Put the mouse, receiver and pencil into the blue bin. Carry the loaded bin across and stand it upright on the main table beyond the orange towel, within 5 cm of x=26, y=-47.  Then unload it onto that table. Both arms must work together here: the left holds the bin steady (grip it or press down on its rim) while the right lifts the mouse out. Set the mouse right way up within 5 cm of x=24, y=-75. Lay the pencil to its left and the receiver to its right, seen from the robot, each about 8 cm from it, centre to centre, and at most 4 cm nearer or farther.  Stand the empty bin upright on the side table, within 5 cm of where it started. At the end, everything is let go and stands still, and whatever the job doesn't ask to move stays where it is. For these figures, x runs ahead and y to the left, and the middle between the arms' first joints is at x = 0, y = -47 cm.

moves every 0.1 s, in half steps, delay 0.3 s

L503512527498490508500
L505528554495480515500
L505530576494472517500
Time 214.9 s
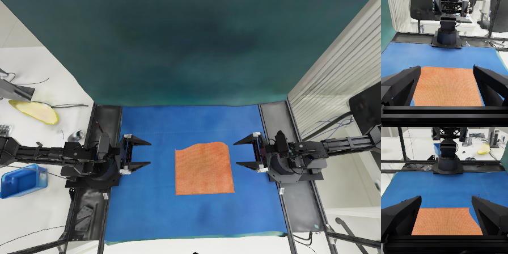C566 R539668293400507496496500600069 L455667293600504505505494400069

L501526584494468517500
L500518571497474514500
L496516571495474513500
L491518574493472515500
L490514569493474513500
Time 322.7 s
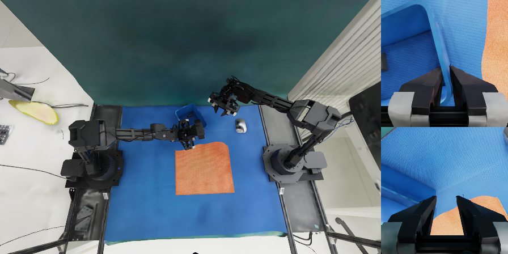C566 R531705357488599495583508445027 L499722334545583533522525406006

R438502514504524503500
R438502516506522501500
R430504523506528501500
R436504516505524503500
R431514508509516506500
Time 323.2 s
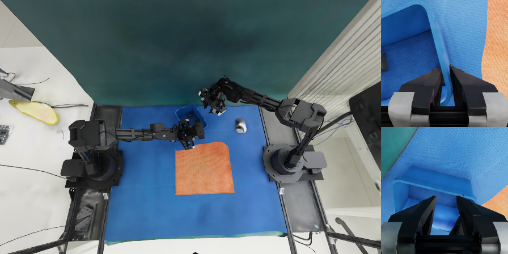C566 R517703361484599502563512423027 L499722334545583533522525406006

R423522509513516509500
R421524506514514509500
R435532499515506507500
R450536496513500505500
R460536496511498504500
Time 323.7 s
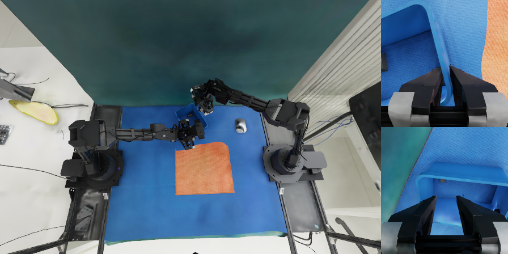C566 R505705365481598511548518414027 L499722334545583533522525406006

R469534494509498504500
R477524491508498502500
R488526489
R492530488
R496532491
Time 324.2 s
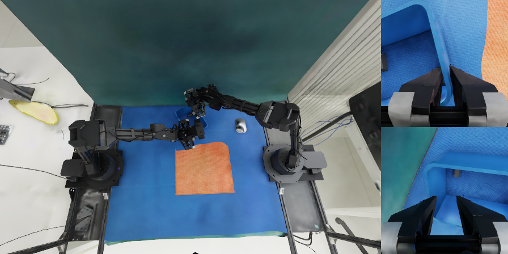C566 R495711367476595521543530415027 L499722334545583533522525406006

R496530491
R496532489501498496500
R496532489
R496528489
R495520487
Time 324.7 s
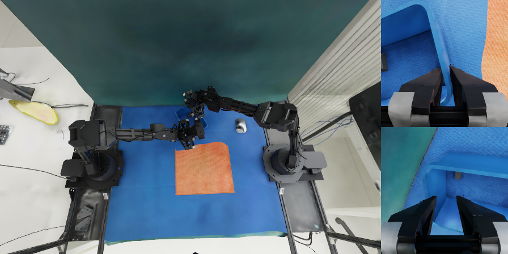C566 R494715367476594522543531415027 L499722334545583533522525406006

R497514487
R496512489
R497512487
R497512487
R497512487
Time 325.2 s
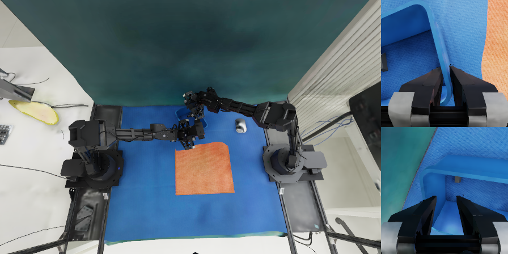C566 R493717367476594523543531415027 L499722334545583533522525406006

R497512487
R497512487
R498512489
R499508494
hold
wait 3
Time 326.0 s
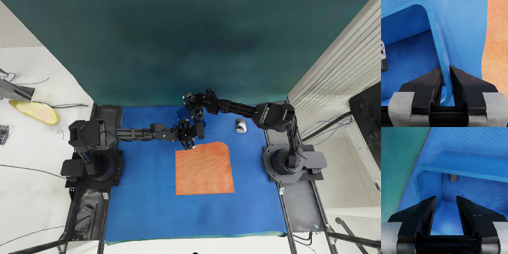C566 R493718365477595522545531416027 L499722334545583533522525406006

R502520500504508499500
R502540502509514498500
R500540500507510497500
R498536500507508497500
R500534502506508499500
R500536502507508497500
R500532502504506499500
R500528502
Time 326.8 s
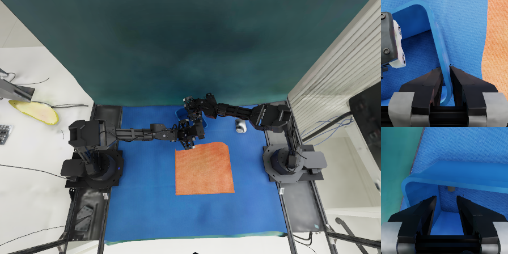C566 R493725366480594528537534414027 L499722334545583533522525406006

R500526502502502498500
R499526504
R500526502
R500522502
R500518500
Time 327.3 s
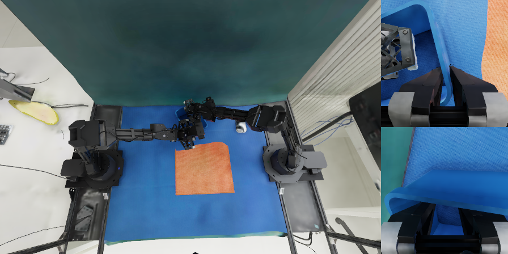C566 R493732366482593532534536413027 L499722334545583533522525406006

R500510502
R502514502
R502512502
R502512500
R502512500
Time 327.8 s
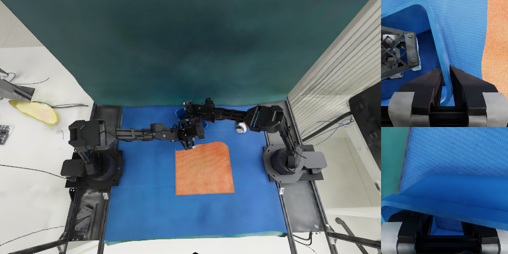C566 R493734367482593532534537413027 L499722334545583533522525406006

R504512501
R502510502
R504512501
R502510500
R502510500500502498473
R502510500498502498473
R504508501498500498486
R502506502498502500489
R502506502500500500490
R502506502498502500490
R502508502
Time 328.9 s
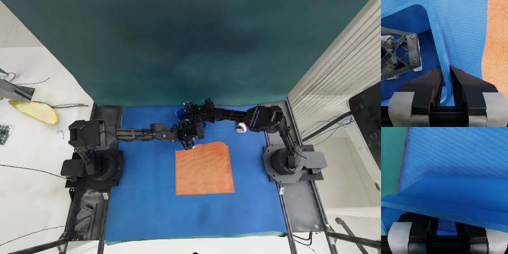C566 R493735367482593533534537413012 L499722334545583533522525406006

R504508503
R502508502
R502510502
R500500500500500500490
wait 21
R502472500498500502490
R504444499495498503490
R506416499495498505490
R502390502496498509490
R500380508498500512490
R499404514500502510490
R513408517496502507490
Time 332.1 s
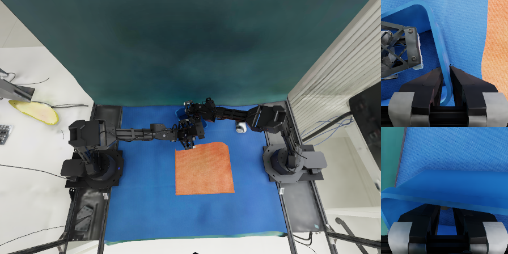C566 R494730364483594528536532413012 L500722334546583533523525406006

R527404516489500504490
R534392515485500503490
R553408509487492502490
R567430499490484500490
R567448491492480498490
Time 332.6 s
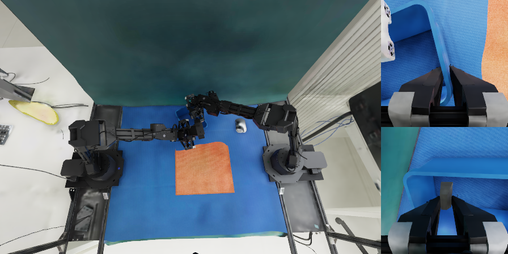C566 R497716363483596521537526411012 L500722334546583533523525406006

R571468482496474499490
R575480474500466500490
R553484482502476502490
R554488484504474503490
R564492478504468503490
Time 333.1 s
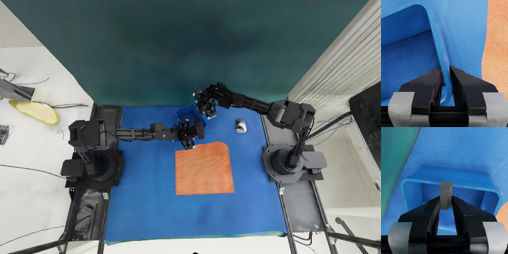C566 R510707360485598510553517417012 L500722334546583533523525406006

R550490486504476503490
R557494489504476503490 L500474500
R566498485504470503490 L500450500
R557496489503476505490 L502446500
R561498492503478505490 L497418505503496495495
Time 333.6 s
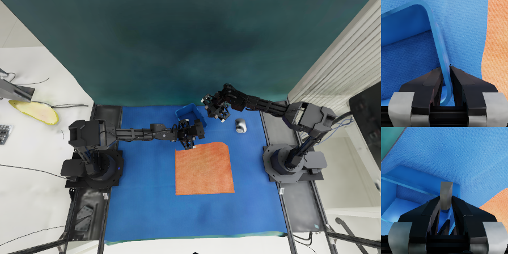C566 R522708354483598507571517432012 L500722334545583533523525406006

R567502489502472502490 L490396508506490493496
R565502491502476502490 L490390510506490491496
R570506496502476502490 L482414509506484489496
R575510495502474502490 L471440511506478491496
R576512497502476502490 L462456509507476493496
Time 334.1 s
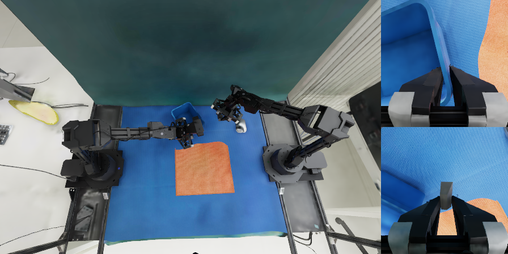C566 R536709350481598504585518451012 L495716334540586533529523407006

R578514499502478502490 L458466508507478495496
R581516502502478502490 L458466504507480495496
R583518503502476502490 L456468505507480497496
R558512504500486502490 L471468504509488498496
R558514504500486502490 L473470505509488498496
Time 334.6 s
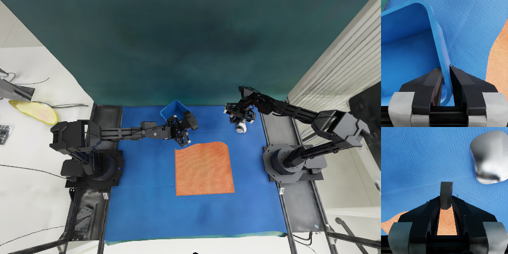C566 R552712348480598500594519471012 L487711336533585541550521416006

R567518503500482502490 L464472505509484498496
R581520504500480502490 L458472508507480497496
R562516504500488502490 L468472508507488497496
R558522504500490502490 L464474509507484497496
R561532502500486500490 L455474511507478497496
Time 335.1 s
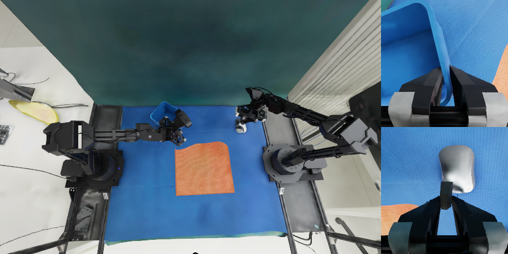C566 R566716348480598496597520489012 L478711337525585547565521427006

R562534504500488500490 L451478512508478500496
R555546503498492502490 L440476514508472500496
R547560501498496502490 L429476516506466499496
R531548500 L448478514506478501496
R520542500 L445478518508478502496
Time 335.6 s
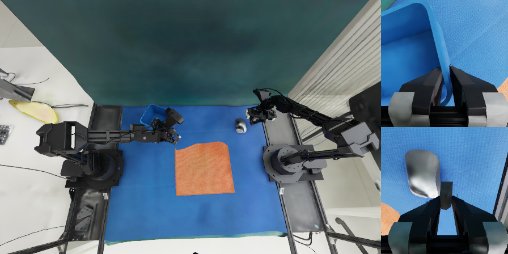C566 R580721349480598495598520501012 L468710338516585551579520442006

R515544499 L432480523508470502496
R513536498 L443480521506476501496
R511526498 L438482522505476503496
R509520498 L430482523506470501496
R509518498 L439484520505474503496
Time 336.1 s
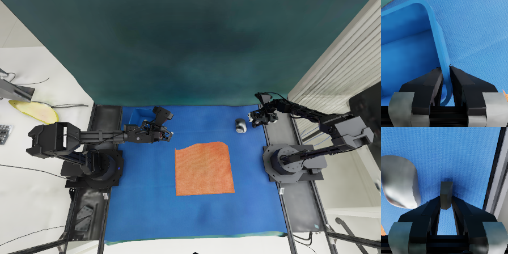C566 R585729349480598494598520504012 L456710339504584554590520461006

R509518498 L434484521505474503496
R509518498 L427486520505472503496
R507516495 L431486519504474503496
R507512497 L429488520503474505496
R507510497 L422488521503472505496
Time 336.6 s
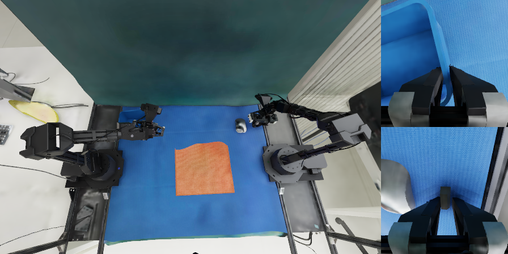C566 R586732349480598494598520504012 L441709342490584554597521485006

R505508497 L425488519503474505496
R505508497498502500520 L420490521503472505496
R505508497498502500520 L418490520503472505496
R505508497498502500515 L418490520503472505496
R505486497 L416490520503474505496
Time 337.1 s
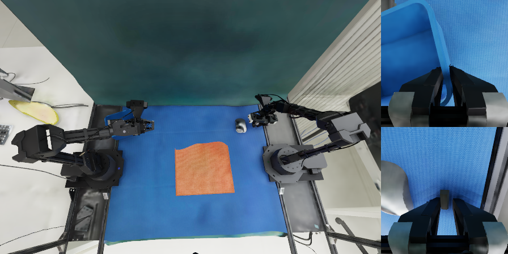C566 R586733349480598494598520504013 L426709345478584549597521508006

R505466497 L414492519503474505496
R502448500 L409492518503472507496
R496432507504504499500 L409492518501472506496
R492420511509504496500 L409492516501472506496
R487414512512502492500 L409492516501472506496
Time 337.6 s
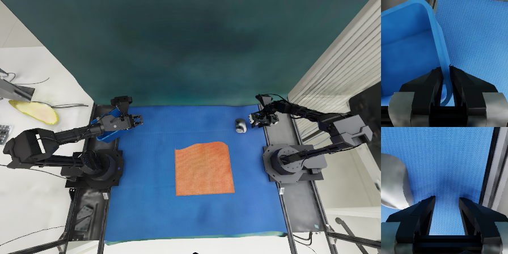C566 R587732348481598492598520504030 L411708348468584544594521529006

R488438510509500494500 L436494512501484506496
R482448509514500491500 L439492510501486506496
R480452508519502487500 L439492510500486508496
R476450509521500488500 L433492511498484508496
R480456510517498489500 L443492511498488508496
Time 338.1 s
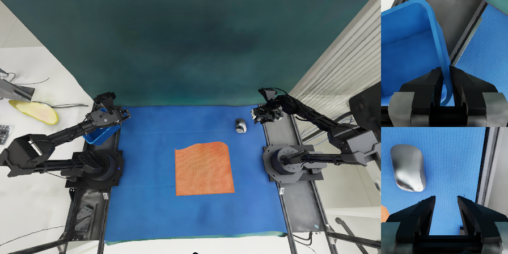C566 R586716348486599497599515502030 L392708351458584534583520552006

R483464511514500491500 L453492509498492508496
R486470509512500492500 L460492506500496508496
R486476509511500494500 L466492505500498508496
R488480510509498496500 L470492506499498506496
R488480510509498498500 L472492507499500506496
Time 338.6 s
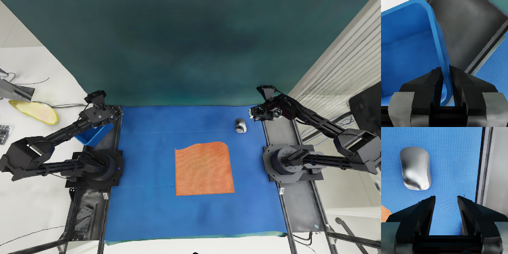C566 R583708348495600508600505502030 L382709352454584528575521562006

R488480510509500498500 L474492505499500506496
R488482510507502497500 L476492505498500508496
R488482510507500497500 L476494505498500508496
R488486508 L481494504498502508496
R490490508 L485494503498504508496
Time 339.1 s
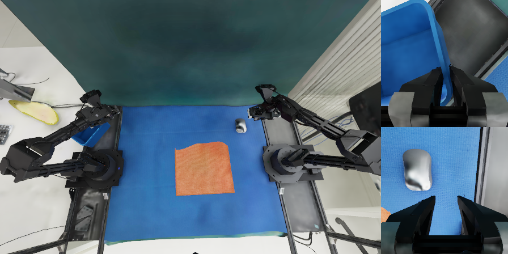C566 R582706348499599513600501503030 L378709352452584526572521566006

R492492509 L489492504498506508496
R494492511 L491494504498506508496
R494492509 L491492506499506506496
R494496507 L489494504496504507496
R494496507 L489494502496504507496
